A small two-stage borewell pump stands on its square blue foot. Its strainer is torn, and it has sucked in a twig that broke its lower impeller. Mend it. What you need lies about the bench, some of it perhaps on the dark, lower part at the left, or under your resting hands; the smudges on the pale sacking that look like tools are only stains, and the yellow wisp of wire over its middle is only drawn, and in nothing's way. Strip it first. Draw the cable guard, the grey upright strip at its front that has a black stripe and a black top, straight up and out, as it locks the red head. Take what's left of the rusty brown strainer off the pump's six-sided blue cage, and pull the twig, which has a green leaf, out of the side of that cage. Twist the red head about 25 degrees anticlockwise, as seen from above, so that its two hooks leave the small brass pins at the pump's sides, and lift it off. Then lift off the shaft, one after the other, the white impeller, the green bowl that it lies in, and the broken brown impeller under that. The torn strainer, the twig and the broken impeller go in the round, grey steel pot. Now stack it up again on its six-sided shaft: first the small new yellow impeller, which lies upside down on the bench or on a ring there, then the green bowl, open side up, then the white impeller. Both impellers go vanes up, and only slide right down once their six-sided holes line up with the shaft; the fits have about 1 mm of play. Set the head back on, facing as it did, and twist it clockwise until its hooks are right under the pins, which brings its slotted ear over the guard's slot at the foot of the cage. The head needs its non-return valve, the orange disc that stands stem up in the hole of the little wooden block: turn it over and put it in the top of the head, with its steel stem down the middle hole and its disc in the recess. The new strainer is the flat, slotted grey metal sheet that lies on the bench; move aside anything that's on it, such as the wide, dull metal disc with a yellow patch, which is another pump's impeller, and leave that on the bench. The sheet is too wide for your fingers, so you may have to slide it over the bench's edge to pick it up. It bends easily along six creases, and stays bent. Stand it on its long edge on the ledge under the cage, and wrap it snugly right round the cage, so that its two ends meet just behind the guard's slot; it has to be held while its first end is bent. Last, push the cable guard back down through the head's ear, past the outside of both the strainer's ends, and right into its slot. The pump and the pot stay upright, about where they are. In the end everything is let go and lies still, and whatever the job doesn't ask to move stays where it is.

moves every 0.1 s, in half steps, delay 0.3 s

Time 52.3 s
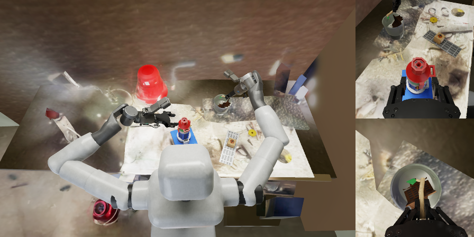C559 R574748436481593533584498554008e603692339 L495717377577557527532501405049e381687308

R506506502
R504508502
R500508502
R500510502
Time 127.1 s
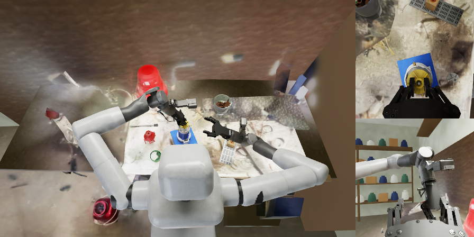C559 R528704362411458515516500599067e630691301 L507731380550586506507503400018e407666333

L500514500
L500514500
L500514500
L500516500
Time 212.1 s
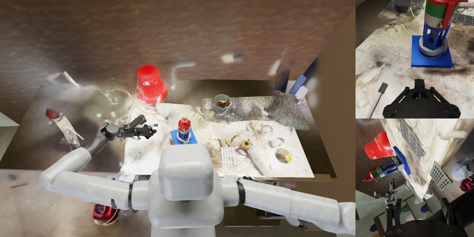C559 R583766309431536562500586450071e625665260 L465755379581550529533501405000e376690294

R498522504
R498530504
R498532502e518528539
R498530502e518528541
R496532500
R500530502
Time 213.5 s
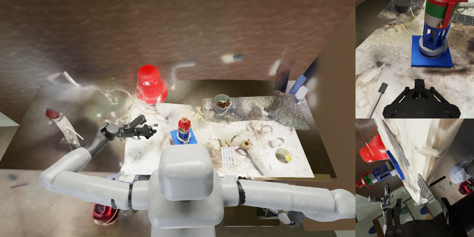C559 R580778311431537563500586449071e631676270 L465755379581550529533501405000e376690294

R486504507
R490504507
R490506507
R492506508
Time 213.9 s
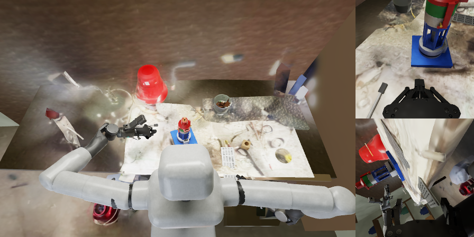C559 R577779314431536563500586450071e631678273 L465755379581550529533501405000e376690294

R492504508
R492502508
R492502506
R492504506
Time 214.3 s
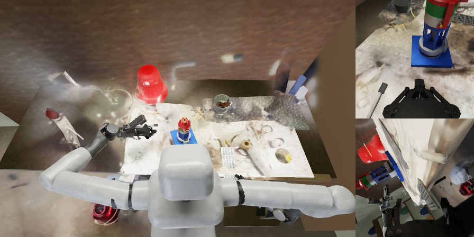C559 R576780315431536563500586449071e631679274 L465755379581550529533501405000e376690294

R492504508
R492504508
R492504508
R494502506
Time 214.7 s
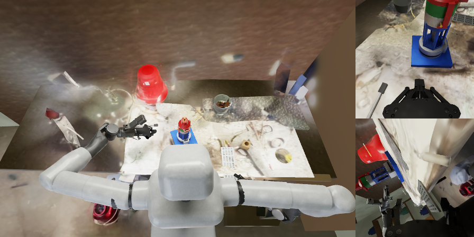C559 R575781316431536563500586449071e631679274 L465755379581550529533501405000e376690294

R496500504500498500479
R498500502500498500479
R498500502500500500486
hold
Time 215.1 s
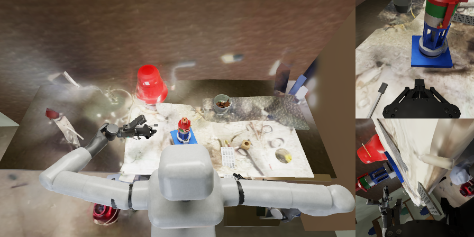C559 R574781317431536563500586449068e632680275 L465755379581550529533501405000e376690294

hold
hold
hold
R500498500500500500460
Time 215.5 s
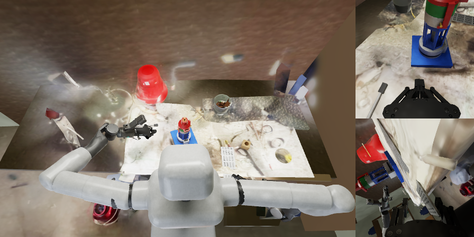C559 R574781317431536562500586449050e632680275 L465755379581550529533501405000e376690294

R500496500500500500460
R500494500500500500463
R500494500502498500482
R500498500500498500494
hold
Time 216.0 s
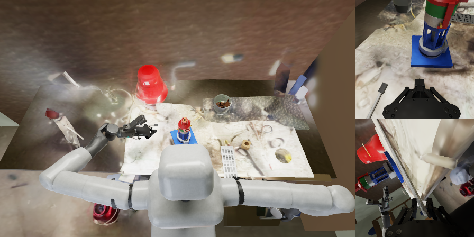C559 R574781317431537563500586449012e632680274 L465755379581550529533501405000e376690294

hold
hold
hold
hold
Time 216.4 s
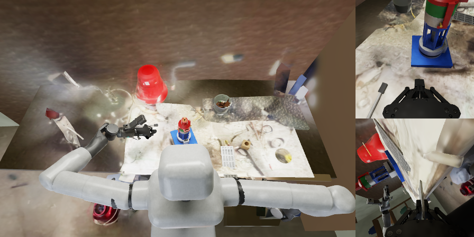C559 R573780317431536562500586449003e631679274 L465755379581550529533501405000e376690294

R502466504
R500434506
R497420526
R494424540
R495426546
R495428546
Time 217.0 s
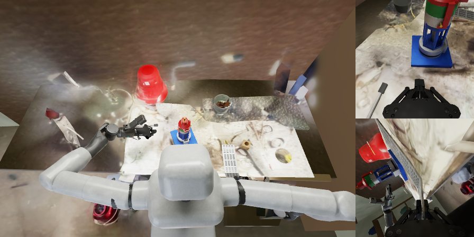C559 R574772318431537562500586448003e629671268 L465755379581550529533501405000e376690294

R496456528
R495484510
R496498498
hold
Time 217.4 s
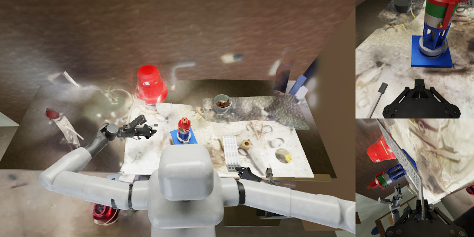C559 R574759327431537562500586449003e624661260 L465755379581550529533501405000e376690294

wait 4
R496500506506496498498e504508502
R489506525518484493498e514530505
R481512555533468486498e527560517
R477512589549456477498e534582532
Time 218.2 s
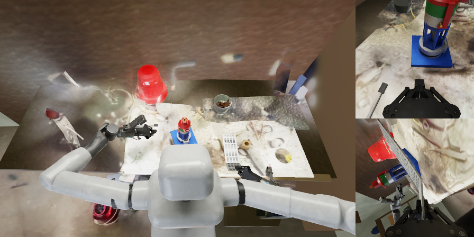C559 R573758327431537562501586450003e624661260 L465755379581550529533501405000e376690294

R475504624562450469498e533592550
R472488656574450460498e528592573
R470466684584450455498e519584595
R469438700588454453498e510568612
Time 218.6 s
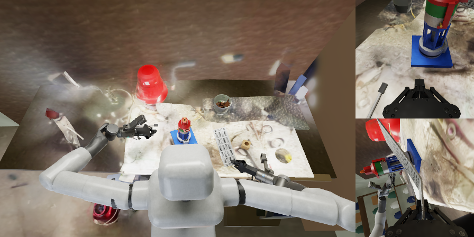C559 R568760339420531551522595477003e628673265 L465755379581550529533501405000e376690294

R469408702588462455498e498544614
R466386690582470459498e490522609
R469380662570478464498e483500597
R475394622555486473498e484488573
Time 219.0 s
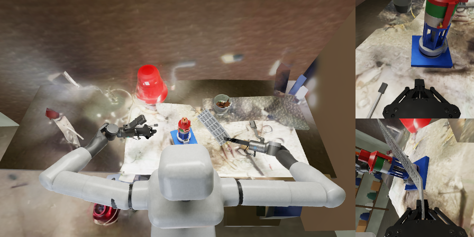C559 R562754374414533539548576543003e632688284 L465755379581550529533501405000e376690294

R486428575533494484498e488490543
R496470532514498493498e495496518
R501492510
R500498504
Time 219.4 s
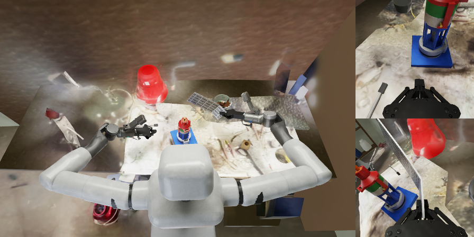C559 R556734402415534541552537577003e630690301 L465755379581550529533501405000e376690294

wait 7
R482514497500494494498e497500512
R435548489503480476498e486502541
R387586478506464458498e470504574
R356598470511454449498e455506595
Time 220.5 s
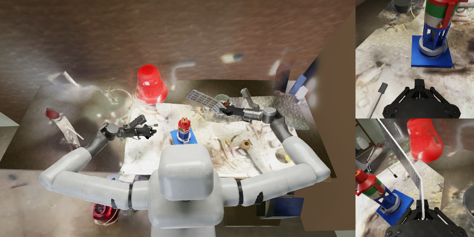C559 R556731404416534542553533578003e629689303 L465755379581550529533501405000e376690294

R360594468519452449498e447506595
R384572472522458459498e448506579
R427544482515474475498e465504548
R470518492505490490498e485502519
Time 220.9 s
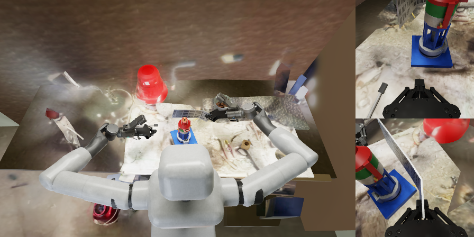C559 R534750401423559524537512592003e622690318 L465755379581550529533501405000e376690294

R496504496
R500500498
hold
hold
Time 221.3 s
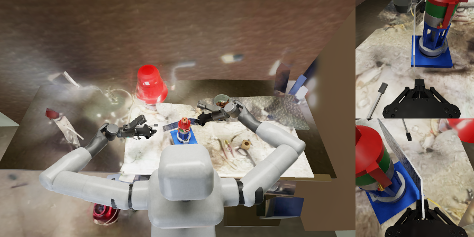C559 R521757398429569517523499597003e616691327 L465755379581550529533501405000e376690294

hold
R504502496
R506502492
R505504490
R503504488
R503504488500500502498
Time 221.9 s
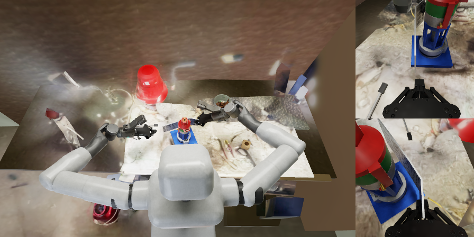C559 R521757397430569517523499597003e616691327 L465755379581550529533501405000e376690294

R505504490
R506506492
R504504492
R504504492
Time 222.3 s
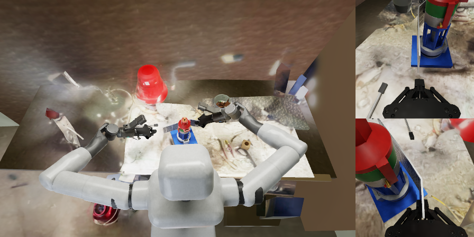C559 R522758395429568518523499597003e617691325 L465755379581550529533501405000e376690294

R504504492
R504504492
R504504492
R504504492
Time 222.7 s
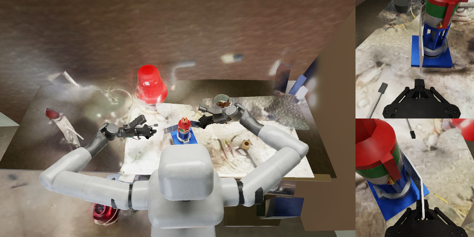C559 R523758393429568518523499597003e618691324 L465755379581550529533501405000e376690294

R504504492
R504502492
R504502494
R504502496
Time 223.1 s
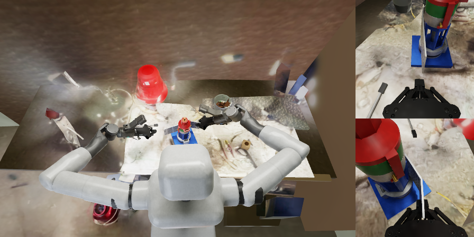C559 R523759392429568518523499597003e619691323 L465755379581550529533501405000e376690294

hold
hold
hold
hold
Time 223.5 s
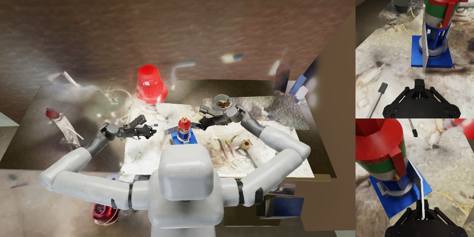C559 R523759391429568518523499597003e620691322 L465755379581550529533501405000e377690294

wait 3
L525512511
L549524521
L561532523
L537522514
L534516498
L544514492
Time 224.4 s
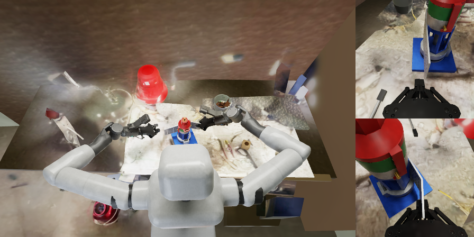C559 R524759391429568518523499597003e620691322 L471757382581550529533501406000e378691299

L542510468
L525504453
L521504449
L525502453
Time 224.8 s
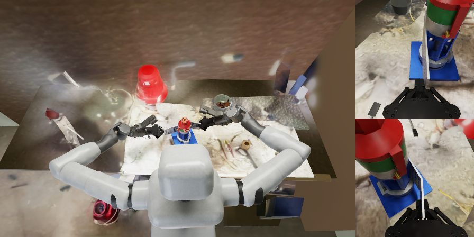C559 R524759391429568518523499597003e620691322 L479760382581550529533501406000e380692305

L534502456
L536502458
L542502462
L544502468
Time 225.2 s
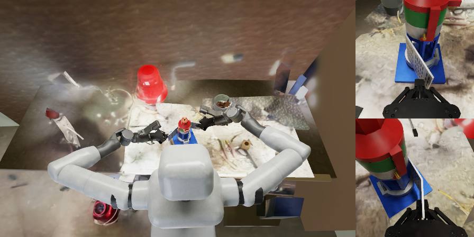C559 R524759391429568518523499597003e620691322 L484761375581550529533501406000e379692302

L549500471e507518516
L551500473e509520518
L551498483
L551498489
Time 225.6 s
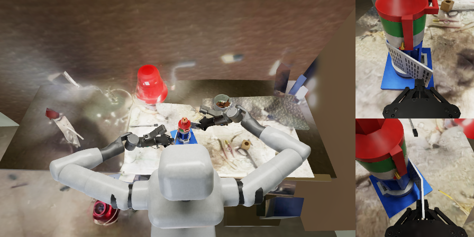C559 R524759391429568518523499597003e620691322 L492761368581551529533501406000e380694304

L544498498500494498500
L538498498500488498500
L532500498498486500500
L530498500498486500500
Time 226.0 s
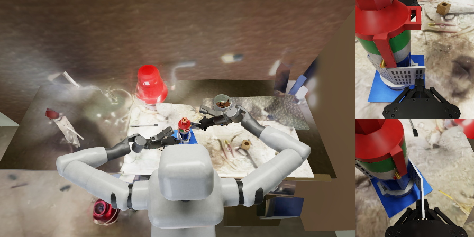C559 R524759391429568518523499597003e620691322 L502761366581551530534501406000e382697308

L524496505500484498500
L518498503500482498500
L512496505500480500500
L508496506502480500500
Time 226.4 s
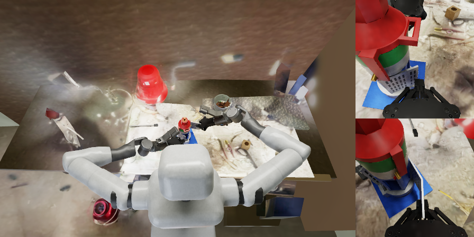C559 R524759391429568518523499597003e620691322 L507761367577551539545501411000e385700313

L508496506502480498500
L506496508500480498500
L506496508500480498500
L505494510502478500500
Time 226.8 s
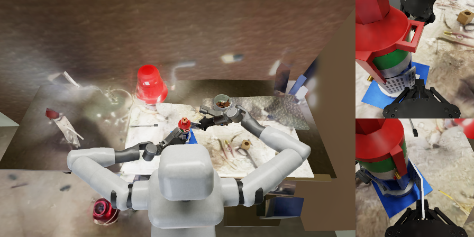C559 R524759391429568518523499597003e620691322 L509762368570551550558501418000e388703316

L505494510502478500500
L505496510500480498500e521534511
L503496512500480498500e521534509
L499496512500478498500
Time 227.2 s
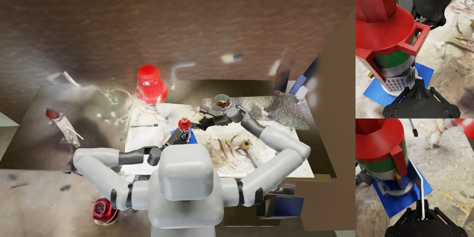C559 R524759391429568518523499597003e620691322 L509762370561551561570501429000e391707319

L498496508502486500500
L498498506
L498498506
L496498506
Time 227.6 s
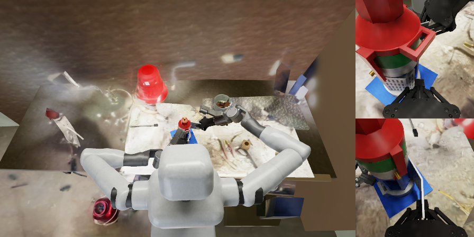C559 R524759391429568518523499597003e620691322 L510761371553551568579500439000e395713321

L496498506
L496498506
L496498504
L496498504
L496498504
L496498504
L496498504
L496500504
L496500492500508500500
L495500480500516500500
L479500479500510500500
L465502480
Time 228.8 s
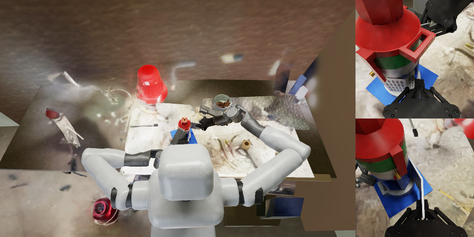C559 R524759391429568518523499597003e620691322 L510761371552551569580501440000e396714322

L477502485
L482502499
L482500507
L479500511
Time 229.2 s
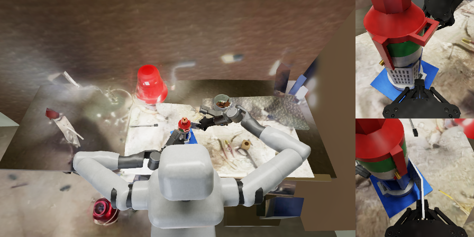C559 R524759391429568517523499597003e620691322 L506761369556550566576501435000e390710316

L485500511
L488500509
L492500504
L500502506
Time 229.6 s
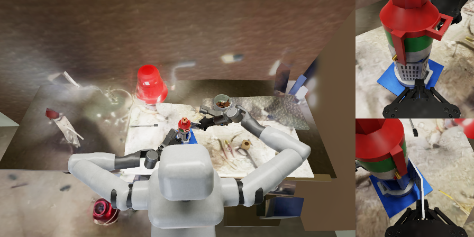C559 R524759391429568517523499597003e620691322 L501761370556550566576501435000e387707312

L508502508
L512500503
L512500501
L510502501
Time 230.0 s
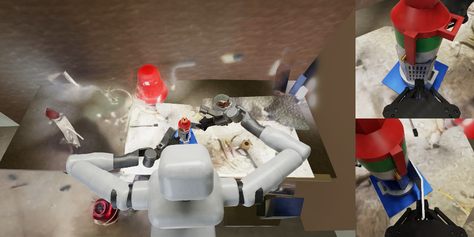C559 R524759391429568517523499597003e620691322 L499761372556550566576501435000e386706311

L508502500
L506500498
L504500496
L504500496
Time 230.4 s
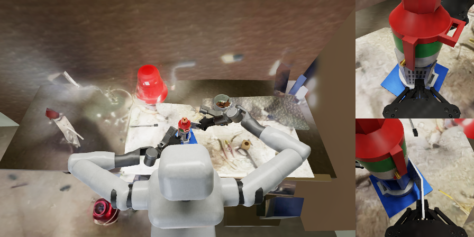C559 R524759391429568518523499597003e620691322 L500761373556550566576501435000e387706313

L504500498
L504500498
L504500496
L504500496
L504500496
L504500498
L504500498
L504500496
L504500498
L504500498
L504500498
L504500498
L504500498
L504500498
R500500500500502500516 L502500496
R500500500500502500516 L502500494
R510500497500500500512 L502500496
R522500495
R530502492
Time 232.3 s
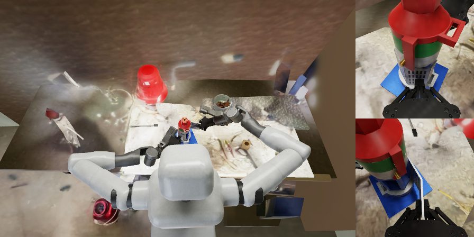C559 R524759391429568518523499597010e620691322 L500761373556550566576501435000e387706313

R530502492
R528500490
R528500490
R528500492
